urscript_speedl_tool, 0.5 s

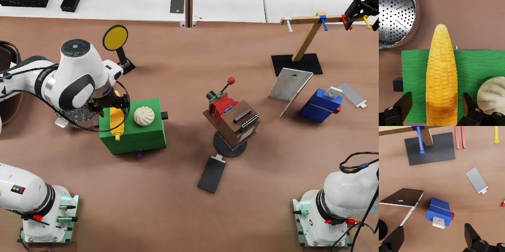R 592 676 682, 1 100 -8, 100 -1 -3, 90. L -272 858 447, 0 100 2, 99 0 15, 76. Camera 1105, 1 91 42, 100 -1 0

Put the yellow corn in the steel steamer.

speedl(in_tool([0.000, 0.000, 0.000, 0.00, 0.00, 0.00]), a=5) # right
rq_move(0) # right
speedl(in_tool([0.001, 0.000, 0.024, 0.00, 0.00, 0.00]), a=5) # left
rq_move(37) # left
